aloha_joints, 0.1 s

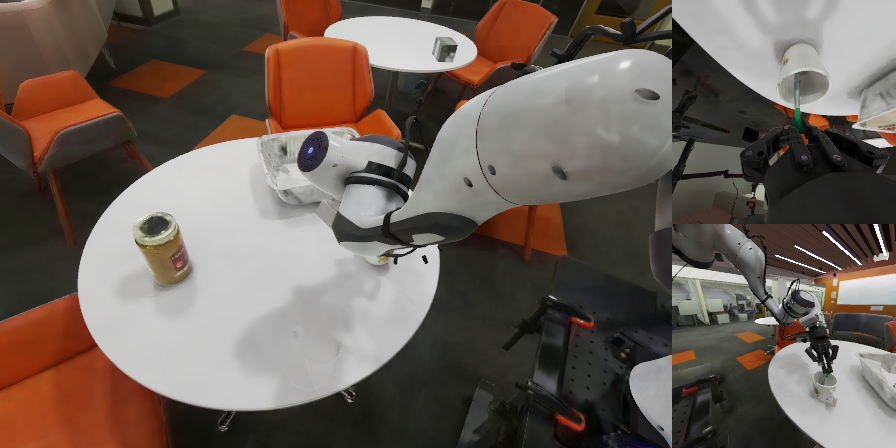R joints 44 56 -48 -103 0 125 116, 562 -132 146, -29 -63 -72, 91 -41 -1, 17. Camera 410 472 707, 31 -63 -71, -86 -51 7
[0.765, 0.984, -0.845, -1.803, 0.004, 2.175, 2.016, 0.20]

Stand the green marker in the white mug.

[0.735, 1.004, -0.821, -1.781, 0.030, 2.208, 2.017, 0.00]
